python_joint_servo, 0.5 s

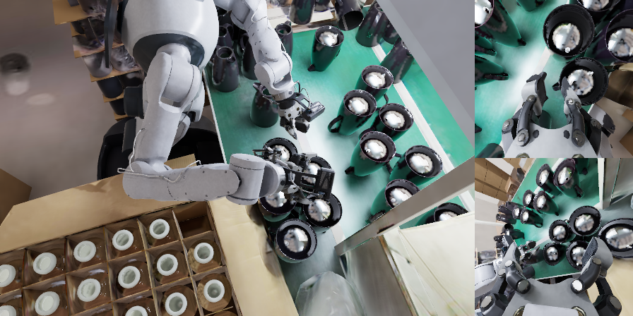R joints -118 -35 161 -112 10 20 73, 358 -517 390, 79 21 -58, -21 -79 -57, 121. L joints 15 -107 -11 -72 32 29 -58, 386 -292 244, 37 -53 -76, -81 -59 1, 25. Camera 129 -823 1147, 4 45 -89, 100 -8 0
right.servo_j([-2.057, -0.603, 2.803, -1.949, 0.174, 0.343, 1.281])
right.gripper.move(0.121)
left.servo_j([0.259, -1.861, -0.198, -1.250, 0.557, 0.500, -1.009])
left.gripper.move(0.025)

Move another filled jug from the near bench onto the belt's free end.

left.servo_j([0.275, -1.902, -0.179, -1.200, 0.563, 0.488, -0.985])
left.gripper.move(0.026)
